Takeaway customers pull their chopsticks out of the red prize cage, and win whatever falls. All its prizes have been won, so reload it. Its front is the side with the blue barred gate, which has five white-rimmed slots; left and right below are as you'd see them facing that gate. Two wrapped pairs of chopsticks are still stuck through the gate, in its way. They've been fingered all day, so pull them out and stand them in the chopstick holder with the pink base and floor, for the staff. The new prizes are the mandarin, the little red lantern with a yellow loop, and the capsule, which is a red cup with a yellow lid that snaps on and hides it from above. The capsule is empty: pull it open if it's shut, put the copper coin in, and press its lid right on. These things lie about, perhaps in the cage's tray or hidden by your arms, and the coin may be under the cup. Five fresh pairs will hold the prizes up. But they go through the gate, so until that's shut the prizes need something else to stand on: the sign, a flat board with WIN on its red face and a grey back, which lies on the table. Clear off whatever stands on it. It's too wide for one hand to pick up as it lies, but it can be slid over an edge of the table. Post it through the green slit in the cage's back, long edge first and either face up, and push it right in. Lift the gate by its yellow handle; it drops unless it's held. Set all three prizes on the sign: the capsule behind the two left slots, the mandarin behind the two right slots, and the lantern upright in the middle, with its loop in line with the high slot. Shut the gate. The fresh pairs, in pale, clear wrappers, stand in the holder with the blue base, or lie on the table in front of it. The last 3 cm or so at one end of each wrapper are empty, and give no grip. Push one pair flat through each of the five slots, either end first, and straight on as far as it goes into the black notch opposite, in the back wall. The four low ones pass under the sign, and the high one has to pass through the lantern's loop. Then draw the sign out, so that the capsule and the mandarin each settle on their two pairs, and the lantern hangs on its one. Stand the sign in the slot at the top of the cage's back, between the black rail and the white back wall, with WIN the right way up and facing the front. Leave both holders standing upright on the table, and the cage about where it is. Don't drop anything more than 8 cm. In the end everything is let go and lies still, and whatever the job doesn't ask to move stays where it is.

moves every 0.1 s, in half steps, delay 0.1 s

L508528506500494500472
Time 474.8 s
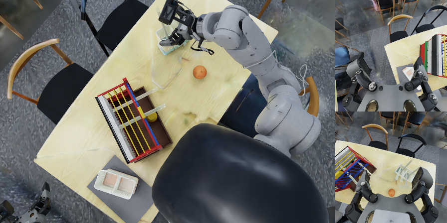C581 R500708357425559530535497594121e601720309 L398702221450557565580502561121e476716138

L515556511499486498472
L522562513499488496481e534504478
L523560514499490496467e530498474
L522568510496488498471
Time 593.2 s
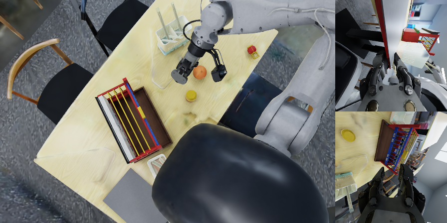C581 R510720313459574446457432441040e603634329 L503792194442531575482405525010e512706117

R468490467 L499472496504500502492
R468490467501504502500 L499472496504500502493
R457488460501508502500 L497460497505500503494
R450484448501506502500 L496452495507500505494
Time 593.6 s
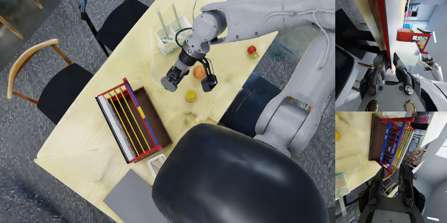C581 R502717305455573448454431443040e599632330 L503785193441527576484404522007e510703114

R468492467 L497468497
R470492465501504502500 L493462495504498505496
R456488459501508502500 L489442494509496508496
R448482447501506502500 L485430492512496508496
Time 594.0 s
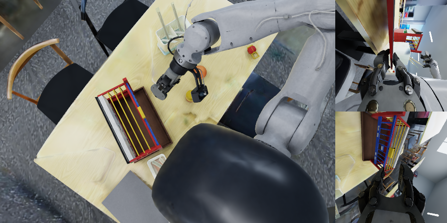C581 R493714298451572451453431445040e594630330 L501776192439521576488402517005e509699111

R468492467 L490456495507498505496
R470494465501504502500 L486456499504498510496
R457488460500508503500 L480442501503496516496
R451484447501506502500 L476432503502496517496
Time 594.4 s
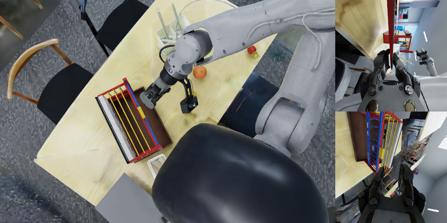C581 R486712292448571453452430447040e588627330 L499767191437515576493401514005e509695109

R470492465 L486456502501498510496
R469494464501504502500e467500502 L485470507496500511496e511482491
R456490459501508502500e459500501 L482474513490500519496e515482493
R450484445500506503500 L476468515487500522496
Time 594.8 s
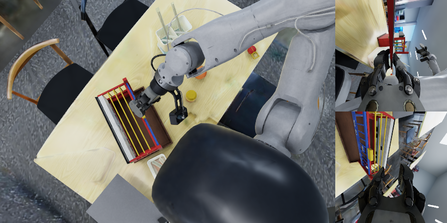C581 R477709283444571457450430450040e579625329 L495759193434510575505402518005e508690106

R469492464 L484478512493500514496
R468492467501504502500 L486484512492500512496
R455488460501508502500 L485486516488500516496e517490496
R447484448501506502500 L481480521487502519496e520488496
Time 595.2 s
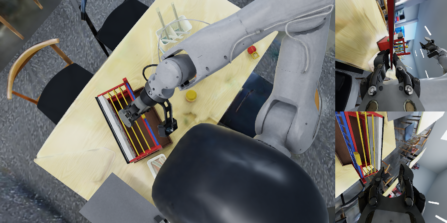C581 R470706276441570459449428452040e572624328 L492756194433510574515404526005e509689106

R467492465 L486486512492500512496
R488500486e484506500 L483486514486500515496
Re497508505 L478486524478502524496
L472480532477504528496
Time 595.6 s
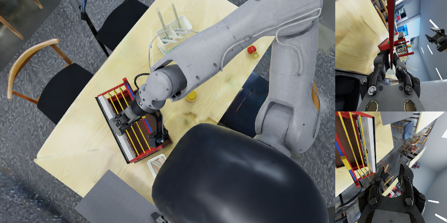C581 R465705271440570460448429453040e565623326 L489754197433510573526411536005e511687105

L471482531475502529496
L471480531475502529496e511500501
L472482529477502528496e513500502
L471480528477502528496
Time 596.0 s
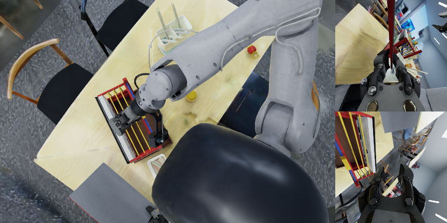C581 R465705271440570460448429453040e565623327 L483752204432511573546429553005e512688105

L472482529475502529496
L472480532477502528496
L472480532477502528496
L471478531477502528496
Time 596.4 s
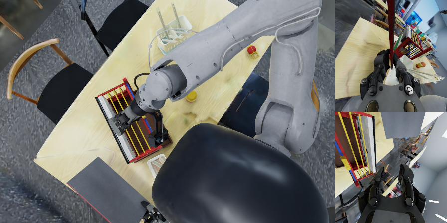C581 R464705271440570460448429453040e565623327 L478750209431511572559452565005e512689106

L469478532475502529496
L469478532475502529496
L472478532477502528496
L472480532477504528496
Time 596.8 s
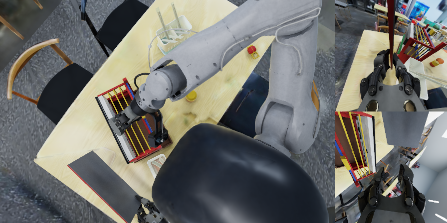C581 R464705271440570460448429453040e565623327 L472747214430512570567479571005e511691107

L472480532477504528496
L472478532477504531496e492518509
L474478534478504530496e499520511
L471478531477502528496
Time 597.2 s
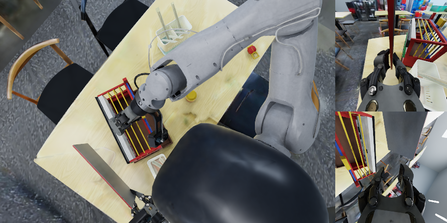C581 R464705271440570460448429453040e565623327 L467745220429511570571506570005e508695109

L471478531475502529496
L472476532477502531496e501522513
L472478532478504530496e517522514
L470478529477502528496
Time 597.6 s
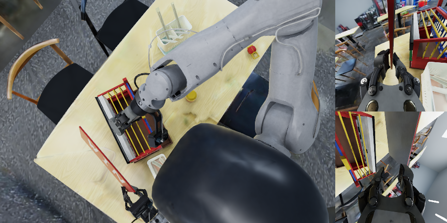C581 R464705271440570460448429453040e565623327 L462743226429510569568534565005e507699111

L470480529475502529496
L483480520487500519496e527516513
L486484517489500515496e540514513
L483488514485500516496
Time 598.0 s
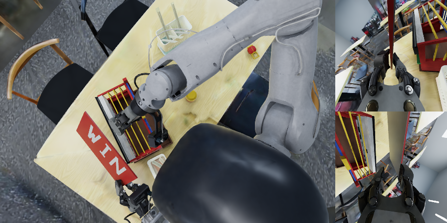C581 R464705271440570460448429453040e565623327 L458741230428509569563551559005e509702113

L480484517486500517496
L486484512494500511496
L488488510495500510496
L491490511494502511496e516510510
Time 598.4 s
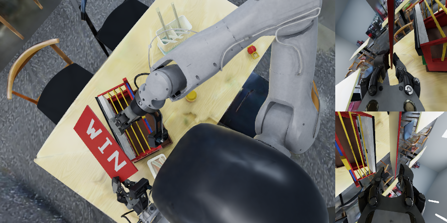C581 R464705271440570460448429453040e565623327 L456740232428509568558562553005e512704115

L489488512494500511496e518510511
L488490508492498509496
L489490509492500509496
L491488511494502511496
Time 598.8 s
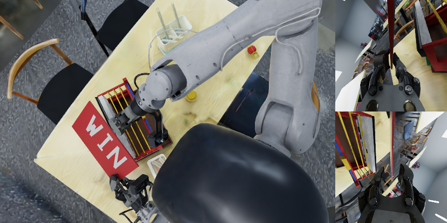C581 R464705271440570460448429453040e565623327 L454739234427508568554569548005e514706117

L494488508497502508496
L495492504
L497494503
L497494503
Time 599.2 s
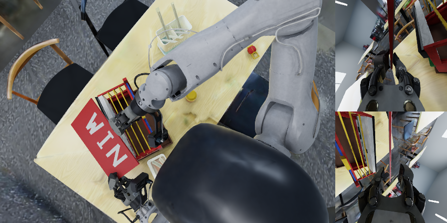C581 R464705271440570460448429453040e565623327 L453738235428507569552572547005e513707117

L498494501
L498494501
L498494501
L498494501
L498496501
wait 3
R486518493499502498500
R474532488497502497500
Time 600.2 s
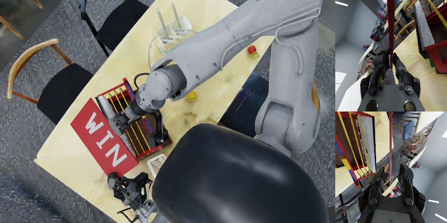C581 R464705271440570461448429453040e564624327 L453738235428507569551572547005e513707117

R474538485
R478532487497498497500
R484524488
R487518488
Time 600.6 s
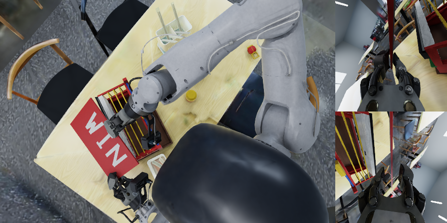C581 R459712269441570460446429455040e557626326 L453738235428507569551572547005e513707117

R490514488
R491512489
R492510491
R493510492
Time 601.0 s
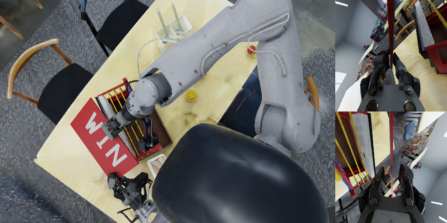C581 R457714268441570460446429454040e553628326 L453738235428507569551572547005e513707117

R493510492e490512504
R493510492e490512504
R496506493
R497502497499500498460
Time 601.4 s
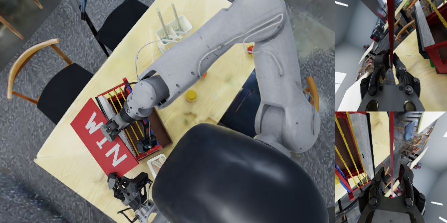C581 R456716267441570459446429455040e552629326 L453738235428507569551572547005e513707117

R500500497499500498460
R500502497500500500473
R502502496500500500493
R502500496500498500495
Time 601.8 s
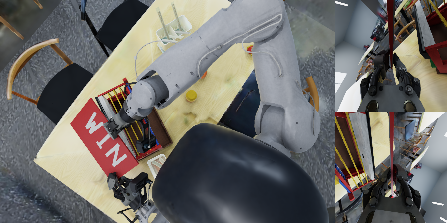C581 R455716267441570460446429455005e551630326 L453738235428507569551572547005e513707117

R500500497500498500495
R502500496500498500495
R502500496
R502500496
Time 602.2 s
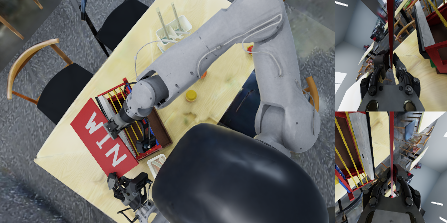C581 R455716267441570459446429455005e551630326 L453738235428507569551572547005e513707117

hold
R502502496
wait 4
L500498500500500500532
L500498500500500500532
L500500500500500500525
R497498503 L502504499499500498507
R497498503 L502504499
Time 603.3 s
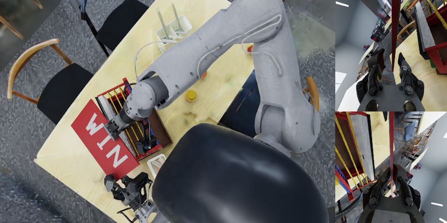C581 R456716266442570459447429454005e551629326 L453737235428506569551572547036e513706117

L500504497
L500506497
L500506497
L523504478
L543502458
L536506466
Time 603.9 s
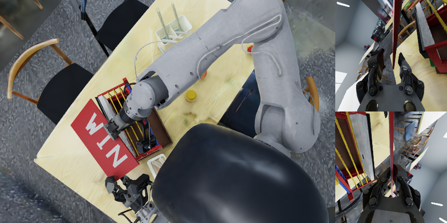C581 R456716266442570459447429454005e551629326 L457736231427506569551572548036e514703115

L538506464
L546500455
L538506467e532466482
R494492508488512495495 L518508487e533486498
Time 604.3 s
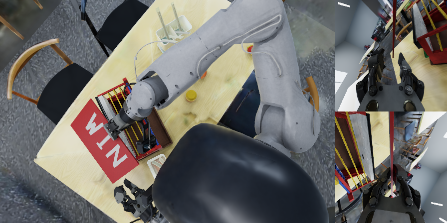C581 R456716266442570459447429454005e551630326 L464736225428506569552572547036e517697111

R486482515478524490495 L500504494
R482478519474530488495 L499504496
R480476517474528488495 L499504498
R482478519474528488495 L500504497e521500506
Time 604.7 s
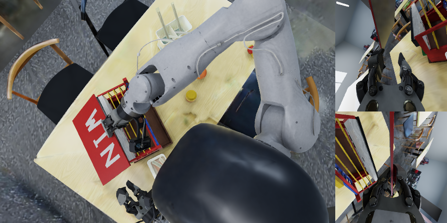C581 R453712269440568458434428478005e553631327 L464736224428506569551572547036e521695111

R480478520475528490495 L500504497e527500506
R482478519475528490495 L499506496
R483478517475528487495 L500506497
R483478517475528487495e509520513 L500506497
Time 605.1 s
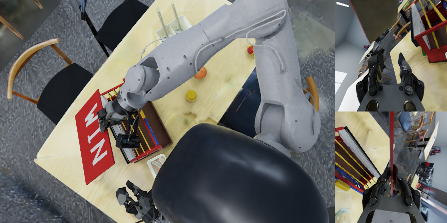C581 R449708272437566458426433505005e554634329 L464736224428506569551572547036e523695111

R482476519475528490495e509522513 L500504497
R482476519472528490495 L500504497e518500506
R482478519474528488495 L500506497e521500506
R482478519474528488495 L499506496
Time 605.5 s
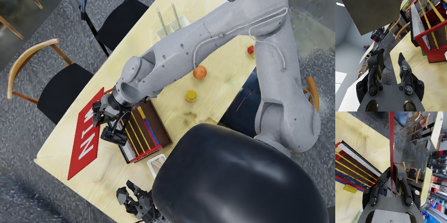C581 R446704275435564459424442529005e555636331 L464736225428506569551572547036e524695111

R482478519475528490495 L500506497
R482476519475528490495 L502506499
R482476519474528488495 L502506499
R482478519474528488495 L500504497
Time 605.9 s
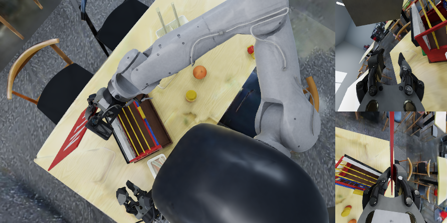C581 R443700279433563461428456554005e556637331 L464736224428506569551572547036e526695112

R482480519475528490495e501518507 L500504497
R485486516475528490495e499522508 Le515500505
R485488513474528488495 Le518500506
R488492513474528488495 L500504497
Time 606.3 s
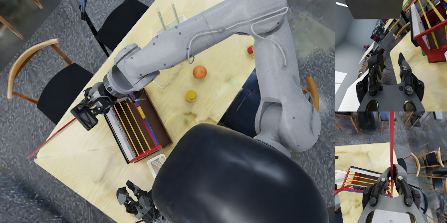C581 R439697282430562464440477576005e555640332 L464736224428507569551572547036e527695112

R488494513474528488495
R489498512474526488495
R488498513475528490495
R489500512475528490495
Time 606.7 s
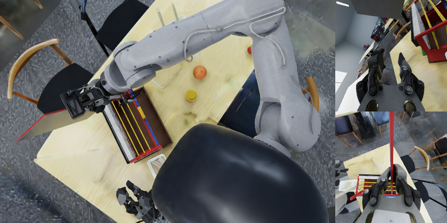C581 R437696285428561467456496590005e555642333 L464736224428507569551572547036e528695112

R491502511474526488495
R491504511474528488495e495526507
R491504511474528488495e495528507
R494504508474526488495 L491484523505504503500
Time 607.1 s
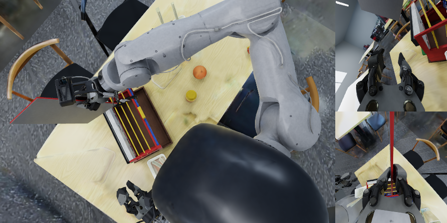C581 R435697287427562470473514595005e554645334 L464736224428507569552572547036e528695113

R492506512474528488495 L485468547509508508500
R491506511474528488495 L479456561514508509500e490546528
R491506511474528488495 L480454562514508509500
R491506508474528488495 L479454561514508509500
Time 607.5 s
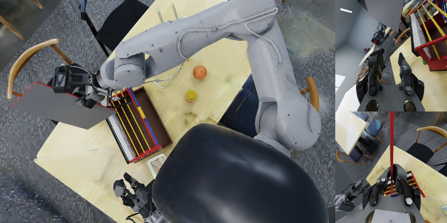C581 R434698289427563473495534594005e553648334 L462731233431500572551571548036e526701116

R491506505475526490495 L480454560511510509500
R491508505475526490495 L480454560512510508500
R491508508474526488495e491534502 L479454561514510509500
R491508508474526488495e490536501 L479456561514510509500
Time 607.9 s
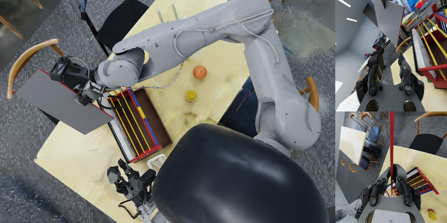C581 R432700292428565477519551584005e551653334 L458722247437489577550570550036e522711123

R491508505474528488495 L480456560512510508500
R494504502485516495495 L489470536508506506500
R494502500488512495495 L488474532508504506500
R494504502483516493495 L489476536507506505500
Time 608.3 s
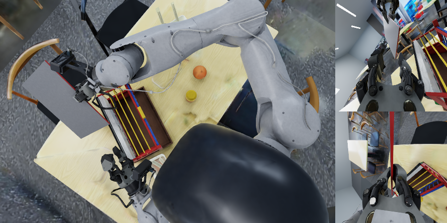C581 R431701293429567478535560572005e550658335 L455716255442482579550570552036e517717130

R493504504483516493495 L487470537507506505500
R497502500492508497495 L493480522505502503500
R497502500493508498495 L494486518505502503500
R497502500492508497495 L494486518505504503500
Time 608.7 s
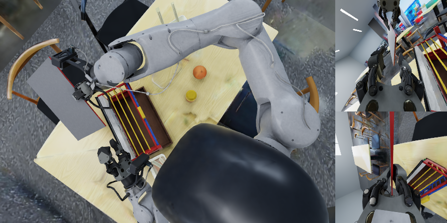C581 R430701294429568479543565563005e549659334 L454712261445478580549569553036e514721134

R497502500492508497495 L493484519504504502500
R496500501493506498495e497488497 L495488515
R497500500496506498495e499484498 L495490512504502502500
R497500503499504498495 L496492511
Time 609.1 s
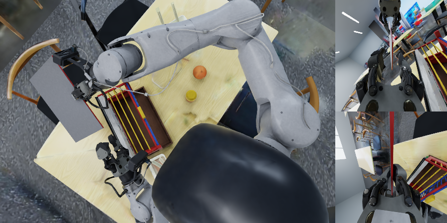C581 R430702294430568479548567557005e549660334 L453710264447475581550568553036e512722137

R497500500497504500495 L496490511
R499500498496504498495 L496490511501502502500
R499502498496504498495 L496490511
Re499484498 L497494505
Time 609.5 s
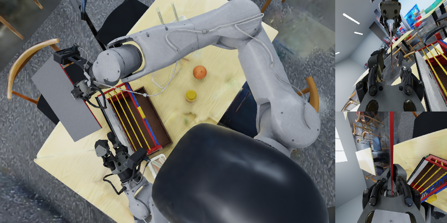C581 R430702294430569480550567554005e548659334 L452709266448474581550568553036e511723138

Re499482498 L498496501
hold
R497496500
R499498498
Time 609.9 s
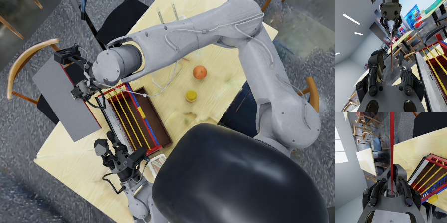C581 R430703294430569480551567554005e548657334 L452708266448474581550568553036e510724140

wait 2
L486494520503500500500
L475490535
L473488536
L480490528
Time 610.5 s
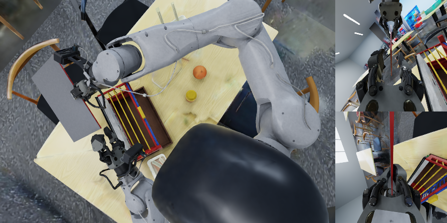C581 R430702294430568480550568554005e548657334 L448707271448473581550568554036e508726144

L483492523
L487492519
L489494515
L491496514
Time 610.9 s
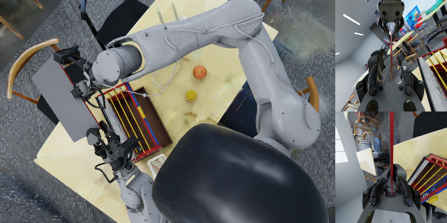C581 R430702294430568480550568554005e548657334 L446705275448473581550568554036e506728149

L492498512
L494496511
L494498511
L494498511
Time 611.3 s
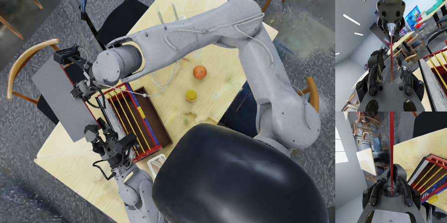C581 R430702294430568480550568554005e548657334 L444705277448473581549568554036e505729151

L495498507
L500500503500502500464
L500500500500502500464
L500500500500500500477
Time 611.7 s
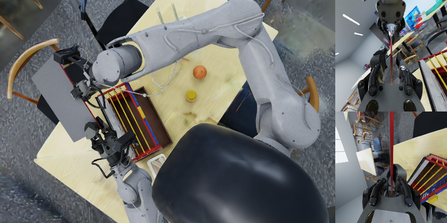C581 R430702294430568480550568554005e548657334 L444705278449473581550568554005e504729152

hold
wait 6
R500500500500500500531
R500500500500500500531
R500500500500500500524
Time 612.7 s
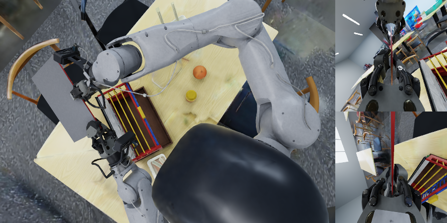C581 R429702294430568480550568554029e548657334 L444705278448473581550568554005e504729152

R501502502500500500507
hold
hold
hold
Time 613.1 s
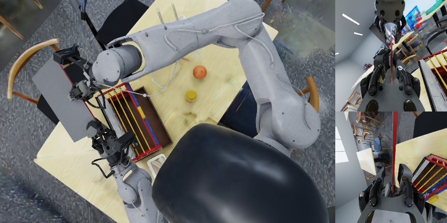C581 R429702294430568479550568554035e550656334 L444705278448473581550568554005e504729152

hold
R522480507
R543460513
R550446518
R557470520505498503500
R567496519509496508500
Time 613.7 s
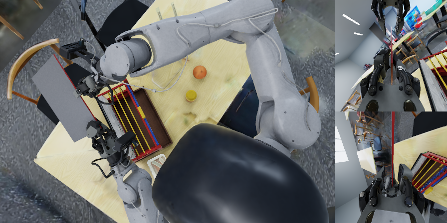C581 R439695297429568480549568555035e558655337 L444705278448473581550568554005e504729152

R567512519509496508500
R564526519509496508507e573500514
R561534516514496509507e572504509
R565544517514496509505
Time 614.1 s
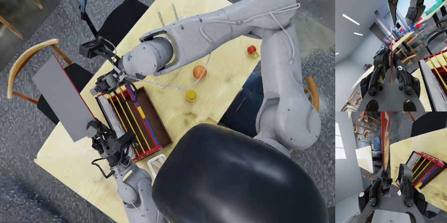C581 R451699300426564483542566563041e571656340 L444705278448473581550568554005e504729152

R543530510508496506500
R545534512508498506500 L492500488503502492496
R552536511511494509500 L486498475508504482496
R566548515512494508500 L481498469511504480496
